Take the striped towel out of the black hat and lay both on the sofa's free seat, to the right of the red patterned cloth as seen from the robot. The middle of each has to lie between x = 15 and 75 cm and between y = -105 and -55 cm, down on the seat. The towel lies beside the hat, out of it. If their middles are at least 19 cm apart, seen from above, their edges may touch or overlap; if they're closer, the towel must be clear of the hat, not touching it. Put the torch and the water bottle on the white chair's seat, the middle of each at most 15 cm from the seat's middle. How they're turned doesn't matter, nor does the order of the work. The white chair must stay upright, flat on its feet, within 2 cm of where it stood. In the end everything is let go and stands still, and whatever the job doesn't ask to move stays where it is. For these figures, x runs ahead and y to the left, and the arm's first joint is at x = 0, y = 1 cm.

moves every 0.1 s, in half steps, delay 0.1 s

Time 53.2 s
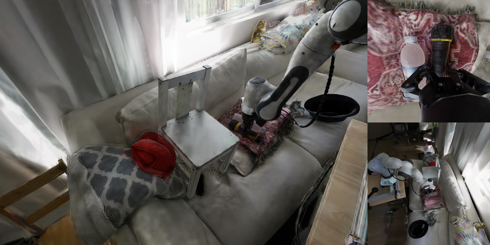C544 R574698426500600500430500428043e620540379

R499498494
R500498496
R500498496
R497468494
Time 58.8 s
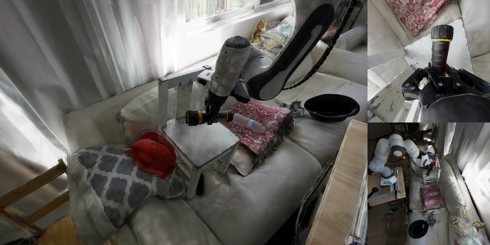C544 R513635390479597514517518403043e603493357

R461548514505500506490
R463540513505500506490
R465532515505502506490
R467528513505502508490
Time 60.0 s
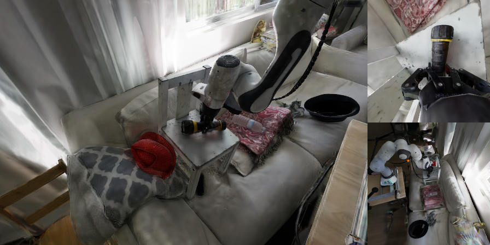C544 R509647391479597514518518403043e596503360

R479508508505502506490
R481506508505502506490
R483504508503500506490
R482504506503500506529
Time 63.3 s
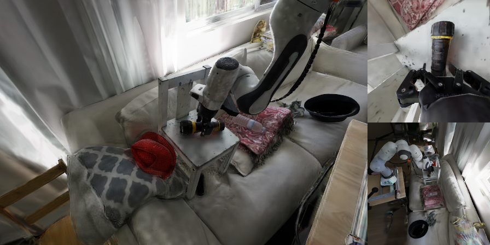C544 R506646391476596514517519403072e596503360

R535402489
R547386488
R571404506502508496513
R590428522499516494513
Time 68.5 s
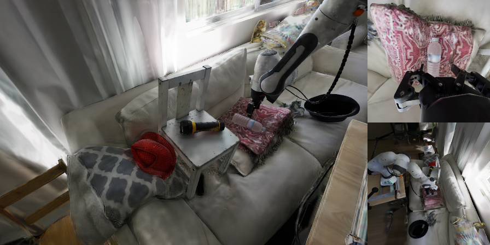C544 R585673439501600500432500426084e624519378

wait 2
R496528502
R493556509
R491576513500502502500
R489594513
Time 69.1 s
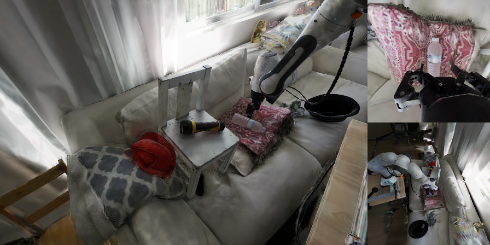C544 R585677439500600499432500427084e624523378

R491602513
R491600513
R491592515
R492570517
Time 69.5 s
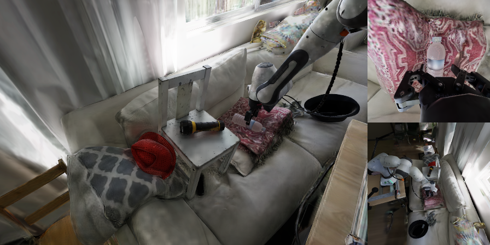C544 R585691439501600497431499428084e623535380

R492552517504496502500
R492532517504496502500
R493518517504496502500
R493508513504496502500
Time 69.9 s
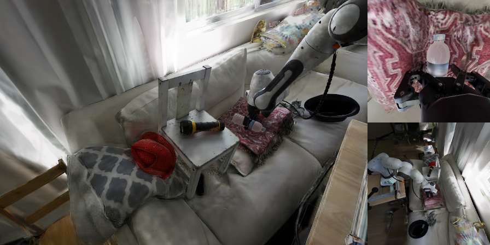C544 R584697439500600498430499429084e622542379

R495506511504496502500
R497506510
R499506508
R499506508
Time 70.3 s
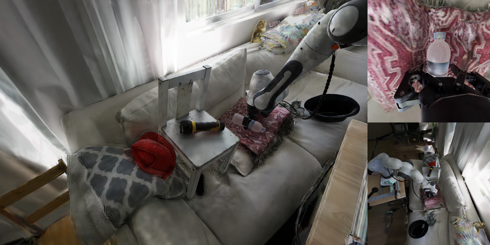C544 R584697440500600498430499428084e622542379

R499504506
R499504506502496502460
R499502506502496502460
R500502504502498502460
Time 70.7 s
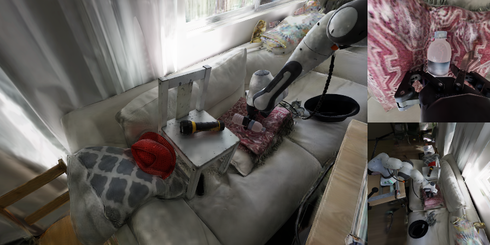C544 R583697441500600499431500427072e621543379

R502504498500500500460
R502504496500500500460
R504504496498500500460
R504504496498500500460
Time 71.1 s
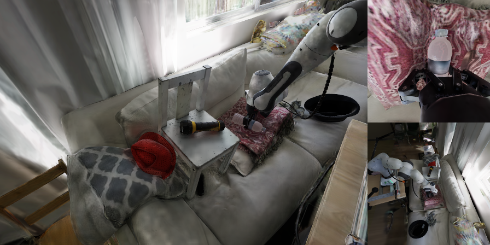C544 R583697441500600500432500427060e621543379

R504504496498500500460
R504504496
R504502496
R504502496
R504502496
R501474494
R499444492
R499398490e498394498
R497354488e501354492
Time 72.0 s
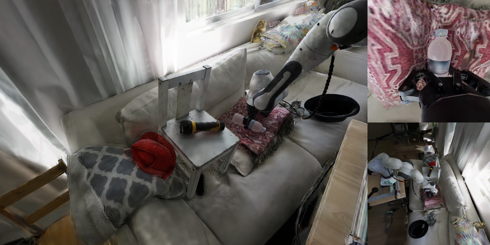C544 R583696441500600500432500427060e621540379

R495316486
R494338482
R497330472
R498334460
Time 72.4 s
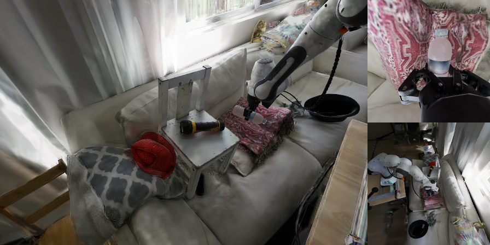C544 R582679445499600502432501427060e622527378

R498328454494502497490
R498360456494502497490
R502394458494502497490
R504428459494502499490
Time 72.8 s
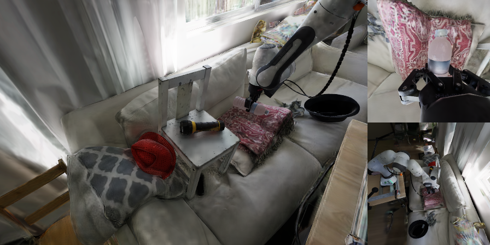C544 R581663444499600502432501426060e622514376

R505452463494502499490
R503460468494502499490
R502462476
R501464486
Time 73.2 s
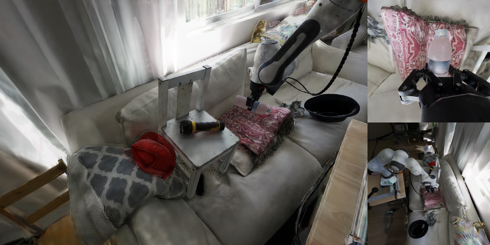C544 R582661440499600499432499426060e623510375

R499472494
R500484500
R500496502
R500504502
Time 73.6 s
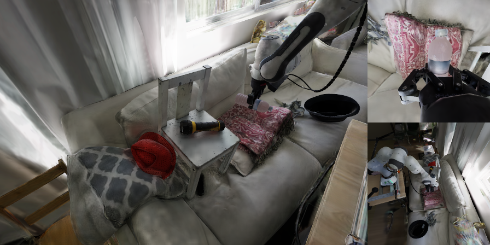C544 R582656439500600499432499427060e624506373

R500508504
R498508504
R499508506
R499508506
R499508506
R499508506
R499508508
R499506508
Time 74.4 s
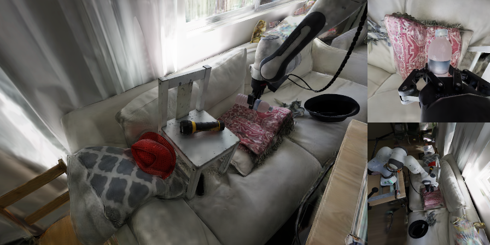C544 R582657438500600499432499427060e624506373

R499504510
R499502508
R499502506
hold
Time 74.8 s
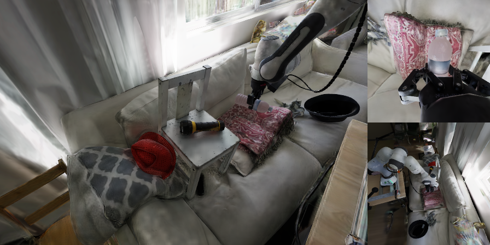C544 R582657439500600499432499427060e624507374

hold
hold
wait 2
R489480485502494502490
R477462468502486504490
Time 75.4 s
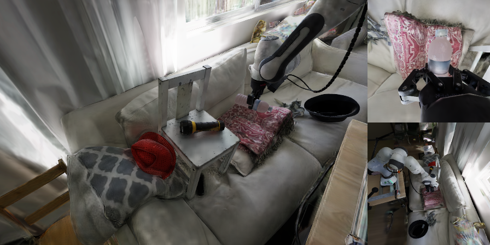C544 R582657439500600499432500426060e624506373

R465444451503480506490
R460426433501474506490
R459414423501470506490
R462410419501468506490
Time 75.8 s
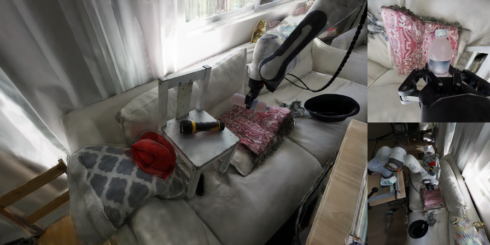C544 R575652434498600501439499421060e623502371

R466414415501466506490
R468418413501466506490
R466426413501464506490
R462432413501464508490
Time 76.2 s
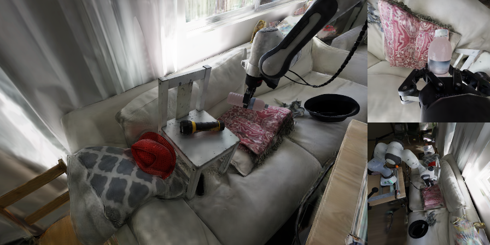C544 R566643425495600501451498413060e623494367

R462436415501464508490
R460442415503466508490e500442454
R458448415503466508490e496446454
R456452416503466506490
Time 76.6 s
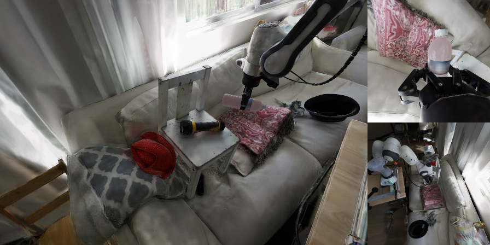C544 R558636414491600500464497407060e623488362

R450456414503466506490
R446460417503466506490
R444464419505466506490
R445468421505466506490
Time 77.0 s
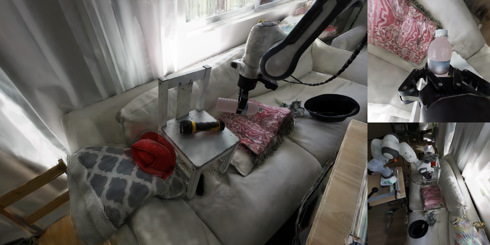C544 R548633403488599499478496402060e621485359

R445472421505466506490
R445474423505468506490
R445476425505468506490
R443476427505466506490
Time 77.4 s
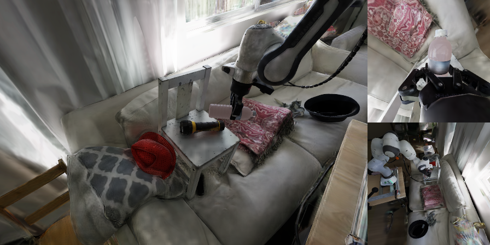C544 R538631392485599497492496400060e617484357

R443476427505466506490
R441482429505464508490
R437490429505464508490
R437498431505464508490e464500483
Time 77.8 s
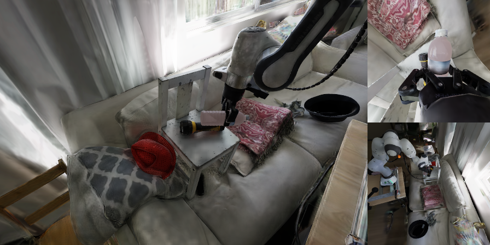C544 R529630382483599496507498400060e613484356

R438522441503472508490e451518492
R441544451503478506490
R445558467502484504490
R458550484502488504490
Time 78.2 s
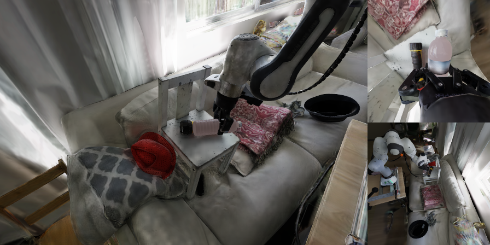C544 R521634373482598495518499402060e607486355

R463550495502492504490
R470544505502496504490
R475542508
R476536506
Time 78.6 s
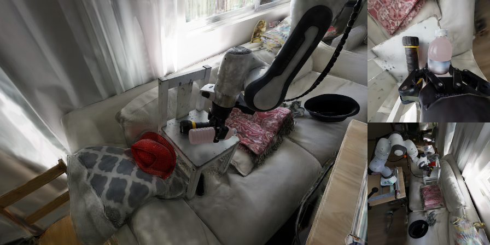C544 R517641372482598495521499402060e601492356

R478530504
R480524502
R480520502
R484514501
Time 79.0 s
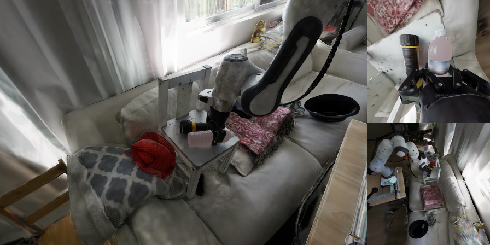C544 R516646372482598495521499402059e598496357

R484512499
R484514499
R486512499
R488510501
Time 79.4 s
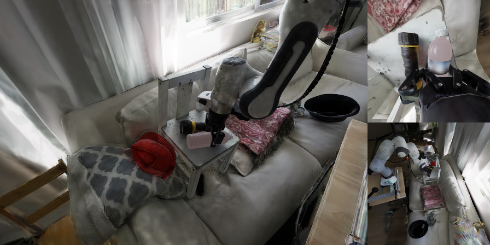C544 R515648372481598495521499402059e597498357

R490506501
R490504501
R490504501
R490504499
R492504499500500502520
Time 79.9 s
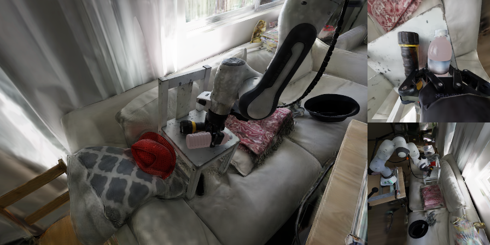C544 R514648372481598495521499402059e596498357

R494504499500500502520
R494504499500500502520
R500506498500500500514
R506504497500500498506
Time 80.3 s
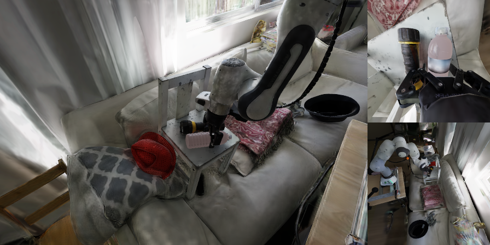C544 R513648372480598496521500402080e596499357

R508500499
R506498501
R506496501
R506496499
R504496500
R504496500
R504496500
R504496500
R504496500
R504496500
R504496500
R504496500
R504496500
R506498497
R506498497
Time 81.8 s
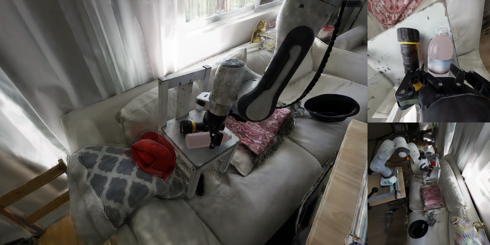C544 R513648373480598496521500402079e595499357

R504500498
R504500498
hold
R506482497
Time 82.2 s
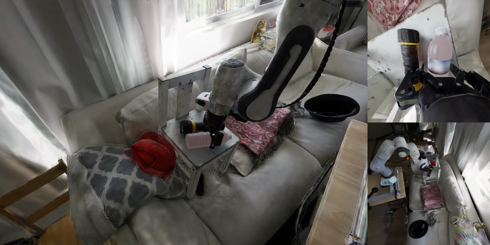C544 R513648372481598496521500402079e596498357

R508464499
R510448501
R512438503
R516422503
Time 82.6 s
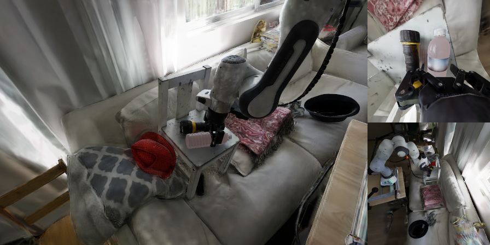C544 R514643373481598496521500402079e599494356

R520410500
R528388495
R535370491
R541364484
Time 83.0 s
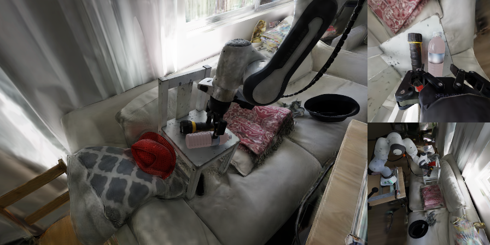C544 R516629373481598496519500402079e606485353

R547366482
R537406485
R525446490
R511476493
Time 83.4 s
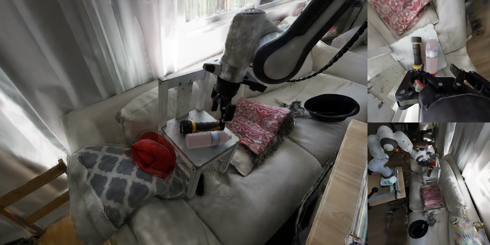C544 R522613371482598497519501402079e615475346

R500492496496494504500
R492496499496494504500
R488494503497496506500e498500500
R486494503498496504500
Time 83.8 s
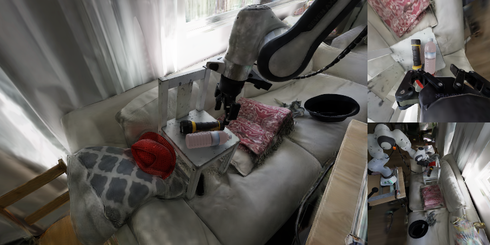C544 R524613370482598496520500402079e616473344

R486494503
R486494503
R488496503
R490496501
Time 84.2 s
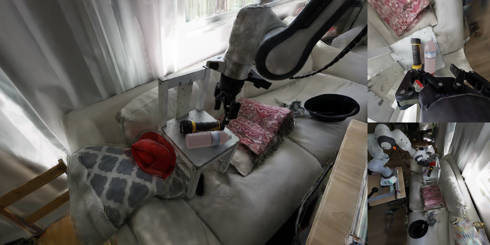C544 R523613371481598495522499402079e616473344

R492498501
R496500502
hold
R502502504
